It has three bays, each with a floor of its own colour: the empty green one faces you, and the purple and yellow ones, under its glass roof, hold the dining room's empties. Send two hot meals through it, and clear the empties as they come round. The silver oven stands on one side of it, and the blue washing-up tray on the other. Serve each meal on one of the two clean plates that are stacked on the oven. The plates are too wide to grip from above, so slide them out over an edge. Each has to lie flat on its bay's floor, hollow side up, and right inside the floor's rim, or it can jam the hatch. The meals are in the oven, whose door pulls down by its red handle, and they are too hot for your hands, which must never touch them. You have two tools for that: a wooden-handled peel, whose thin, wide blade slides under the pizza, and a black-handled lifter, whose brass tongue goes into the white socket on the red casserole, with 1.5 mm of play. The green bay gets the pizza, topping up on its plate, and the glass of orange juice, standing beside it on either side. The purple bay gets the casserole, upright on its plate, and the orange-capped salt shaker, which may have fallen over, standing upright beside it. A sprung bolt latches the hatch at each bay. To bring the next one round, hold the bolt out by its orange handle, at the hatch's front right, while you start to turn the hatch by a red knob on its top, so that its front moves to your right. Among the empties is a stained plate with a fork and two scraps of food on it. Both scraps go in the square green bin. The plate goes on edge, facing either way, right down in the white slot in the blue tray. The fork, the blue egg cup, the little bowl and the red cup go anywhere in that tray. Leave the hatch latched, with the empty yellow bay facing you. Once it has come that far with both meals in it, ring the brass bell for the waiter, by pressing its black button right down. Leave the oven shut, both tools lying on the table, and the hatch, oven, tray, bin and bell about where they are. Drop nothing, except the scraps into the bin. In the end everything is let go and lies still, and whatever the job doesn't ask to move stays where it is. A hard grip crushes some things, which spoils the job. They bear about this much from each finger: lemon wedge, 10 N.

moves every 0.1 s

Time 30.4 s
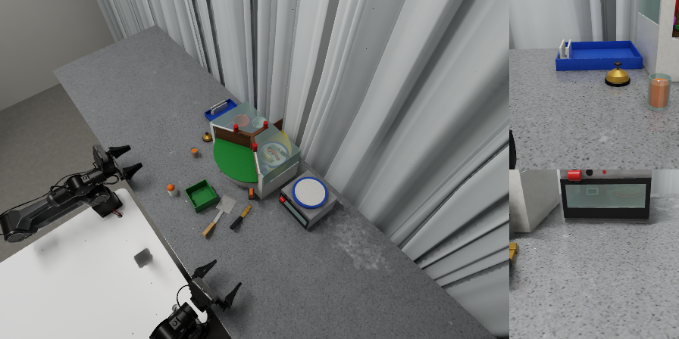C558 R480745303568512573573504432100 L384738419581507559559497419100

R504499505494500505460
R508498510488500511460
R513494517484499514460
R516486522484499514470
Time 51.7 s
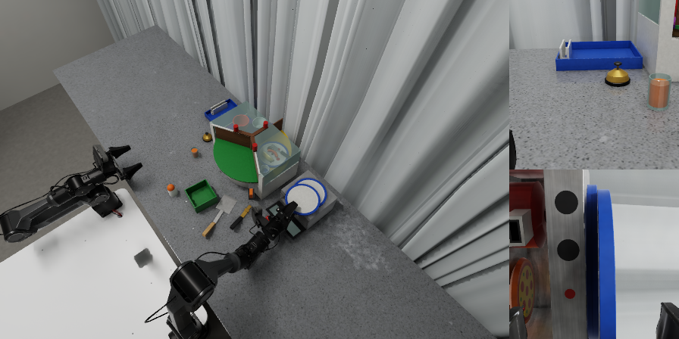C558 R534734357569499572500400498058 L384738419581507559559497419100

R501495500501500499460
R501496500501500499460
R500498500500500500467
R500499499500500500480
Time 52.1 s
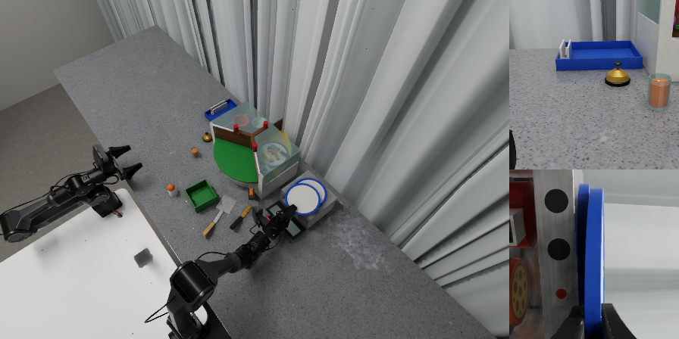C558 R534733358569498572499400498006 L384738419581507559559497419100

R500500499500500500494
R500499500500500500494
R500500500500500500494
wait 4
R495493495
R490487491
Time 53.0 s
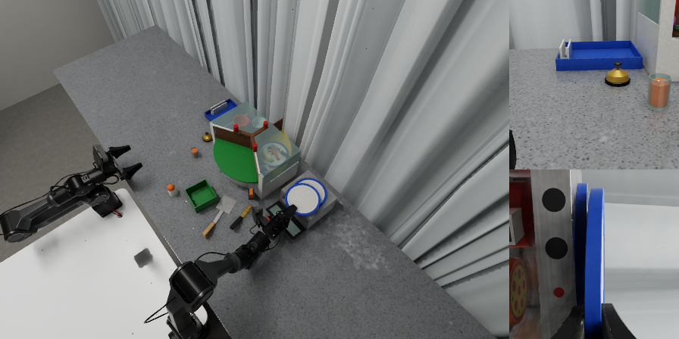C558 R534732357569497572499400497006 L384738419581507559559497419100

R478486486499499501494
R468489483499498502494
R466494484498497502494
R463496487498496502494
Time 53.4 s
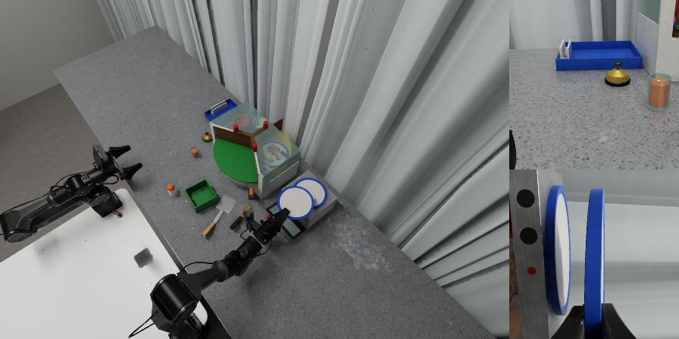C558 R526726350569497573499400497006 L384738419581507559559497419100

R460497489498495502494
R461498490498495503494
R460499493497494503494
R458500496497492503494
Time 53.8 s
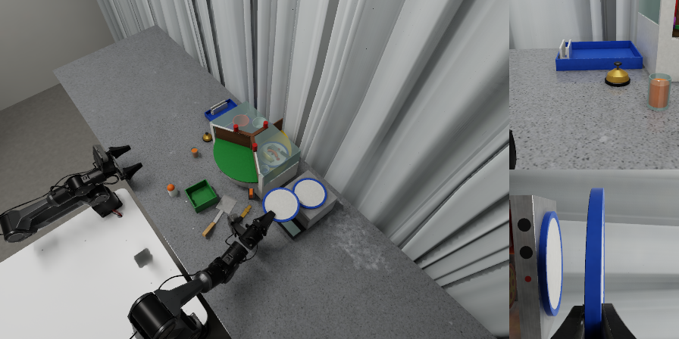C558 R513722346564498576500400498006 L384738419581507559559497419100

R459502498496492503494
R458504503496490504494
R457506509496489503494
R458508512496488503494
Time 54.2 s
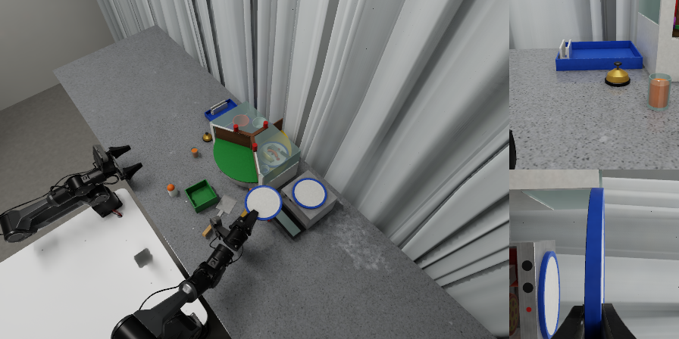C558 R499718346556499583500400498006 L384738419581507559559497419100

R460511518496488503494
R462513524495487503494
R464514527495487503494
R469516532496488503494
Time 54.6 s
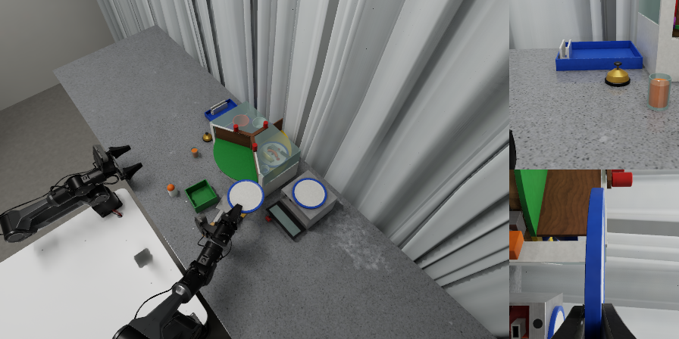C558 R487719353543501590502400501006 L384738419581507559559497419100

R473517537497488502494
R477519539497489502494
R482520541498491501494
R485520543499492501494
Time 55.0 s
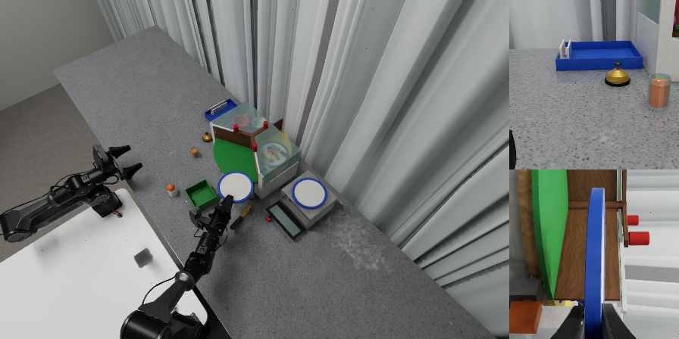C558 R480723364533504594503400503006 L384738419581507559559497419100

R487519542499493501494
R491519540500494500494
R494517537500495500494
R496515533500496500494
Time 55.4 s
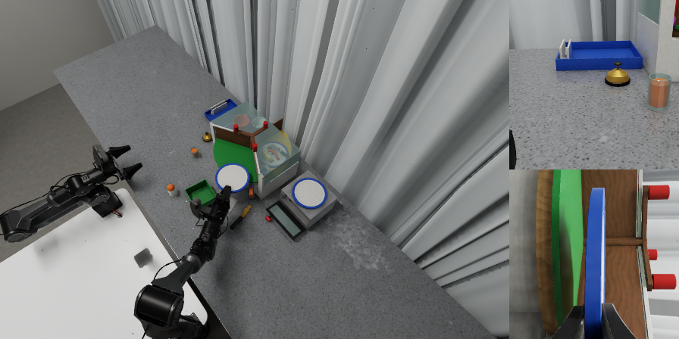C558 R478729376527505596504400504006 L384738419581507559559497419100

R497511525
R498508521
R499507518
R499505517
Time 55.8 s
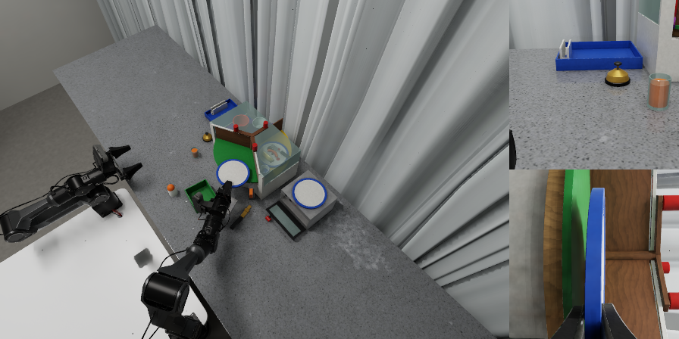C558 R478731382526506597504400505006 L384738419581507559559497419100

R500504515
R499503512502499499494
R499505509
R498506508
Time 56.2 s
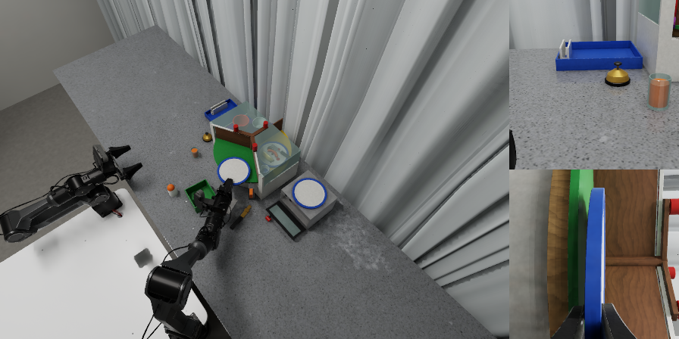C558 R479733385525505597504400504006 L384738419581507559559497419100

R498506507
R498505506
R498504505
R498503504
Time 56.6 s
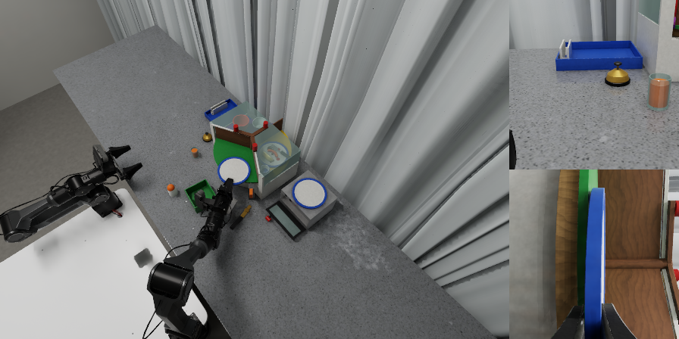C558 R479734386525504597503400503006 L384738419581507559559497419100

R497503503
R497502503
R497502503
R498502502
R498502502
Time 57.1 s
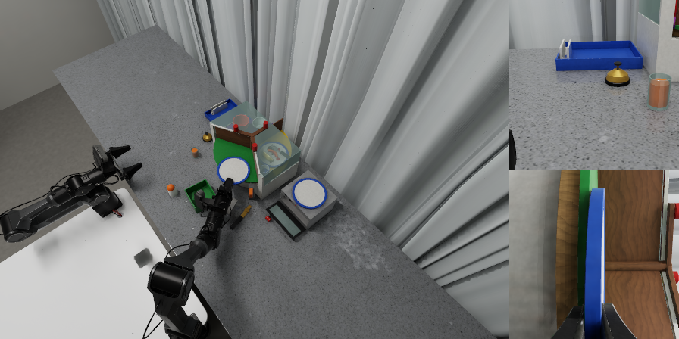C558 R479734386524504597503400503006 L384738419581507559559497419100

R499502502
R499502501
hold
hold
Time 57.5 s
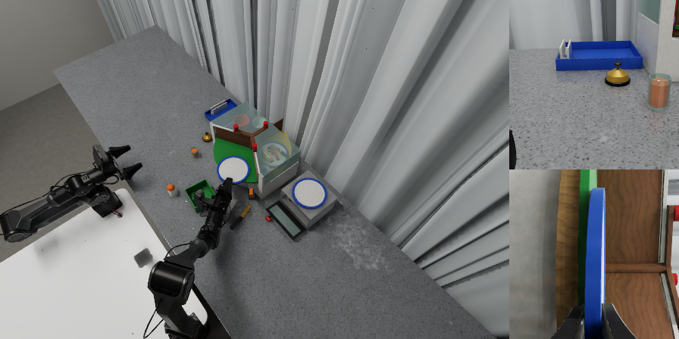C558 R478734386524503597503400503006 L384738419581507559559497419100

hold
R500501500499500500524
R500501500499500500524
R500501500499500500517
hold
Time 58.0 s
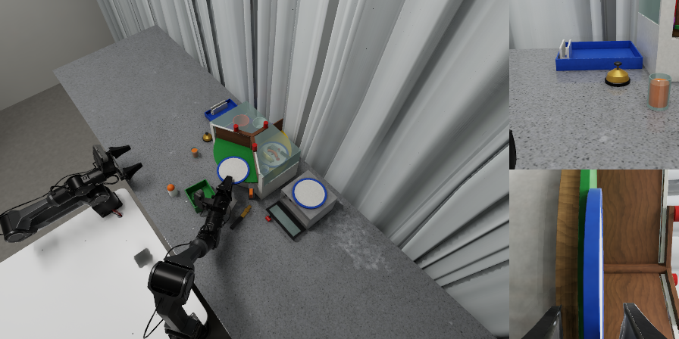C558 R478734386524503597503400503028 L384738419581507559559497419100

hold
hold
hold
R500503500493501502540
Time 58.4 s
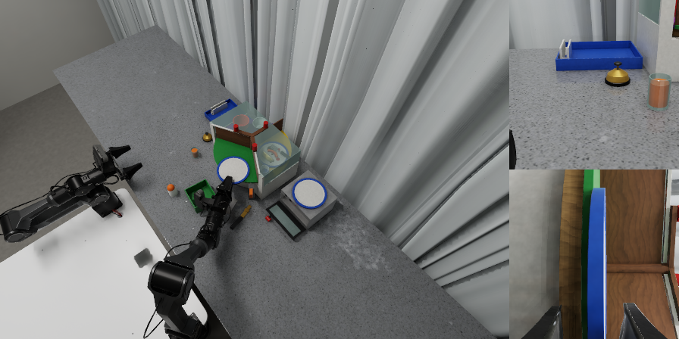C558 R478735387524505597503400504035 L384738419581507559559497419100

R499506499485502504540
R499508498479503505540
R499509497477503506531
R499511496476503507519
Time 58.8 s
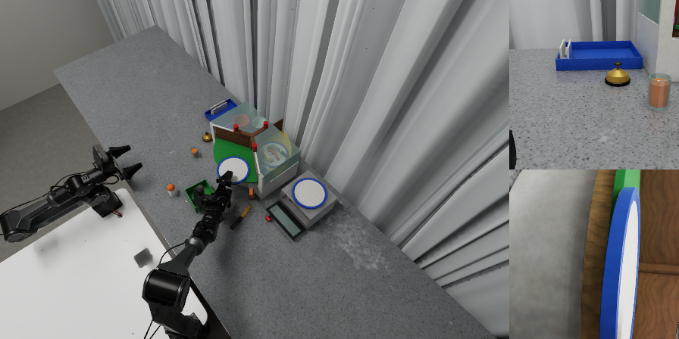C558 R478737387526527593509404525089 L384738419581507559559497419100

R499512495475502507507
R498512494475502508500
R498512492475502508500
R498517493483501505500
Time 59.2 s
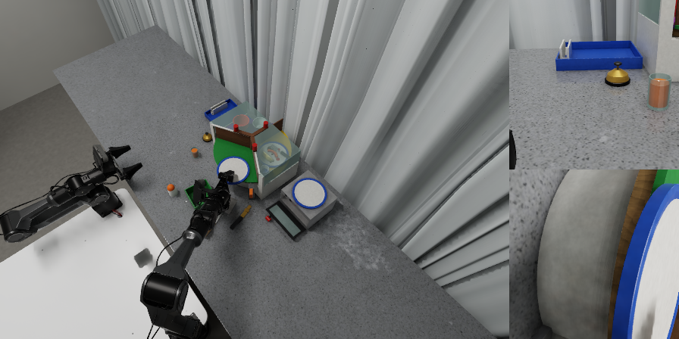C558 R478739387526551582517414548093 L384738419581507559559497419100

R497524493490500503500
R498529496496500501500
R499531497
R499523498
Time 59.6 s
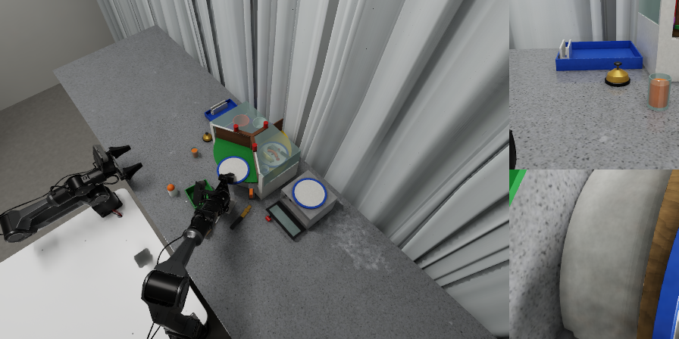C558 R478743387525553581518415549093 L384738419581507559559497419100

R499519496
R499519495496500501500
R499519494495500501500
R499519494495500501500
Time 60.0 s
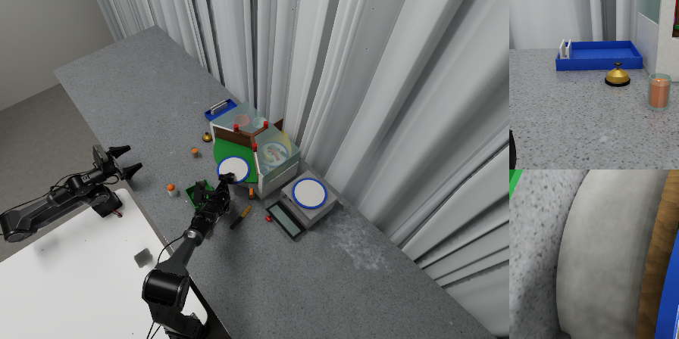C558 R478743387526551582518414548093 L384738419581507559559497419100

R499519494495499501500
R500517500495500501500
R501515505495500501500
R503514510495500501500
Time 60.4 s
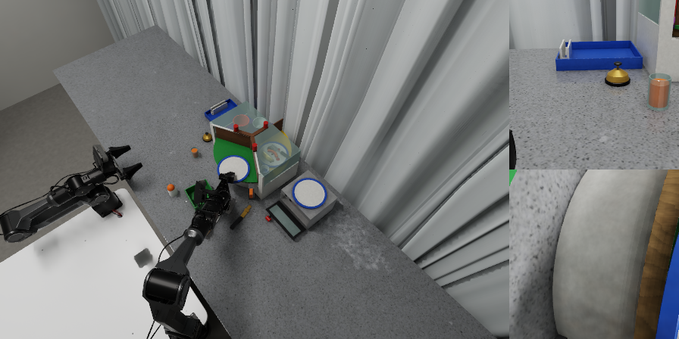C558 R479743389526551582518414547093 L384738419581507559559497419100

R503513512495500501500
R504512512495500501500
R504511512495500501500
R504511512495500501500
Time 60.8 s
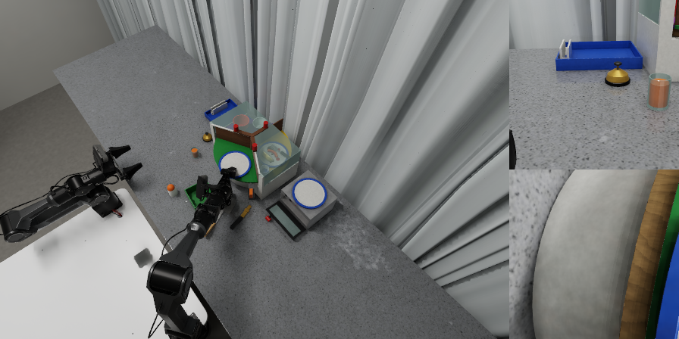C558 R480743395526550582517414547094 L384738419581507559559497419100

R503510512495500501500
R503510511496500501500
R503509511496500501500
R504508512496500501500
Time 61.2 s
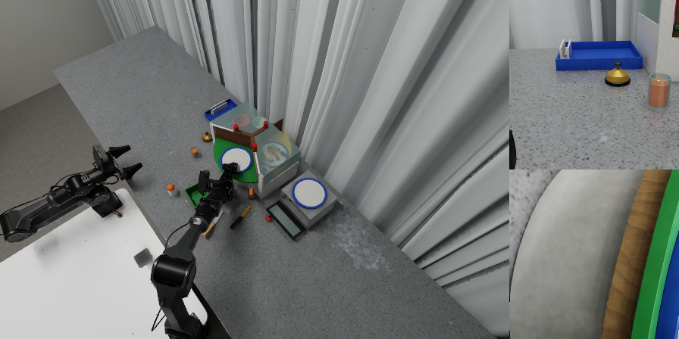C558 R481743400526550583517414547094 L384738419581507559559497419100

R504507512496500501500
R502507507496500501500
R500507501496500501500
R499495497496500501500
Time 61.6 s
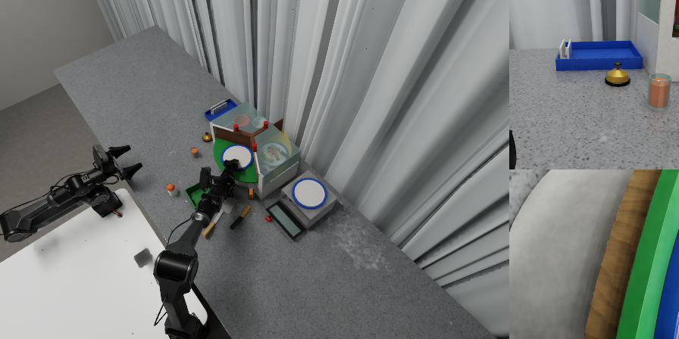C558 R482743403525551582517414548094 L384738419581507559559497419100

R499482497497500501500
R498483493497500501500
R497484490
R496484489
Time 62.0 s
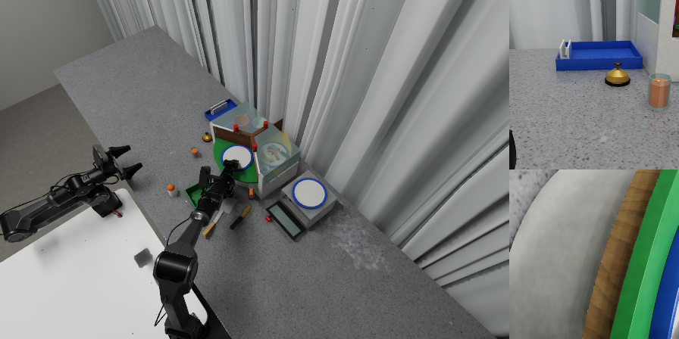C558 R482743401525555579518417552094 L384738419581507559559497419100

R496483489500500500500
R497483489
R497482489
R498482491
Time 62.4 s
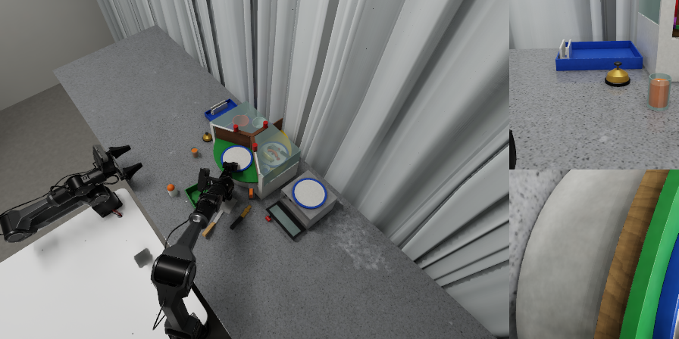C558 R481742398524557578519418554094 L384738419581507559559497419100

R498482494
R499482497503500499500
R499482498503500499500
R499482499503500499500
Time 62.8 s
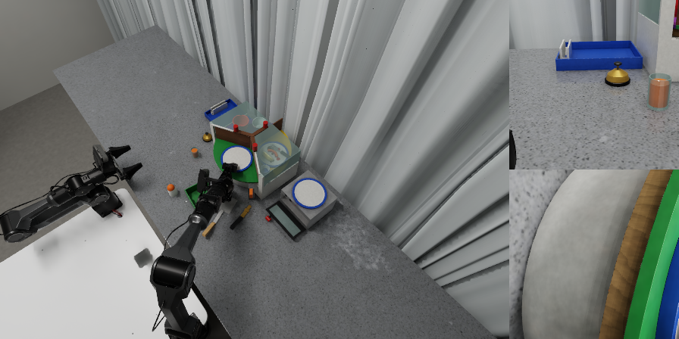C558 R481742398525558578520419555094 L384738419581507559559497419100

R499482499503500499500
R500484500503500499500
R500487501503500499500
R500491502
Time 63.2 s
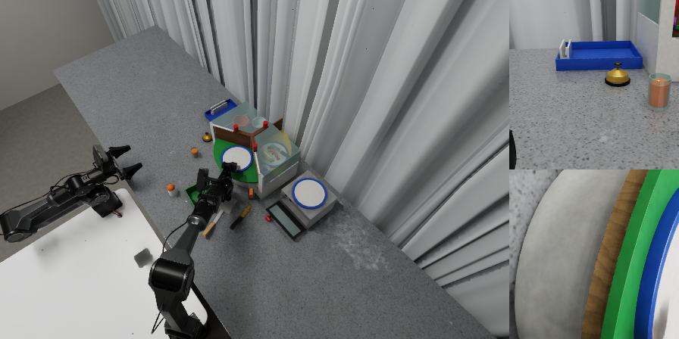C558 R481739397525557578519418553094 L384738419581507559559497419100

R500494502
R500496502
R501498501
hold
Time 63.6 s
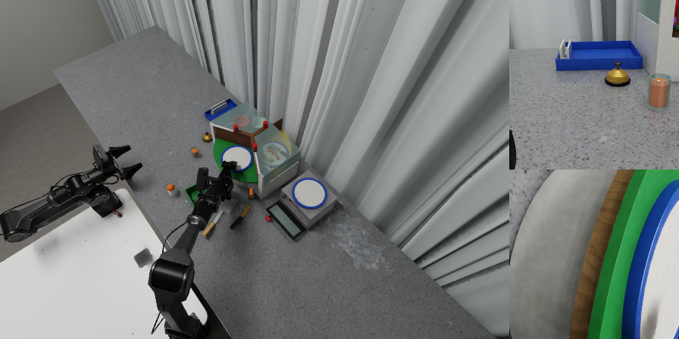C558 R481738397525556579519417553094 L384738419581507559559497419100

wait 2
R496497489501500501500
R492494477502501503500
R491492475506504507500
R493491480510507512500
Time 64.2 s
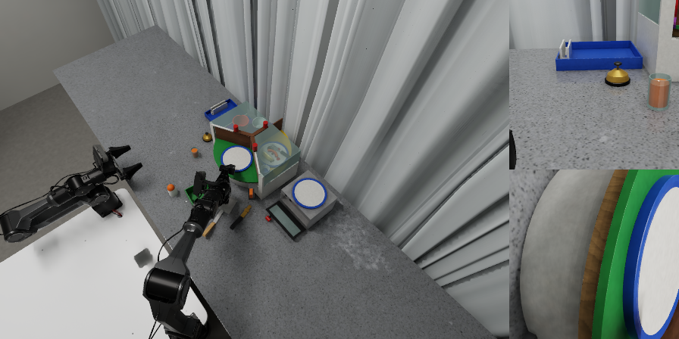C558 R479735391525554581522416549094 L384738419581507559559497419100

R496490485513509516500
R497490487514510518500
R497492487514511519500
R497493486514511519500
